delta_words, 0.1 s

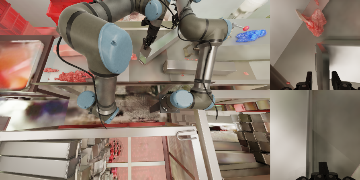R 400 679 904, -28 93 -25, -65 1 76, 1. L 100 591 559, -21 96 -18, 73 28 62, 35. Camera 768, 1 95 30, 100 -1 0

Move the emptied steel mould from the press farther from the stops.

R right 3 down 9 near 2 tipaway 0 open 1 L left 2 up 1 tipaway 0 open 1
